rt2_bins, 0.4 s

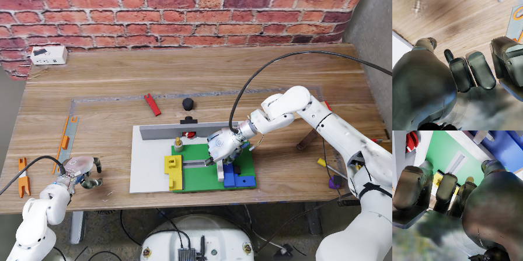R 432 -78 109, -24 3 -97, -1 -100 -3, 25, tips 42 -143 239, 43 -177 239, 32 -140 150, 53 -143 142, 67 -149 120. L 417 331 76, 8 -33 -94, 96 28 -1, 22, tips -5 150 236, -5 181 234, 4 149 142, 22 154 132, 41 162 118. Camera 0 22 1123, 48 -2 -88, -5 -100 0

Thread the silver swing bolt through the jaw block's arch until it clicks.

0 128 128 128 128 128 128 183 128 128 128 128 128 128 128 128 128 128 128 128 128 128 128 123 165 124 152 134 131 189 128 128 128 128 128 128 128 128 128 128 128 128 128 128 128
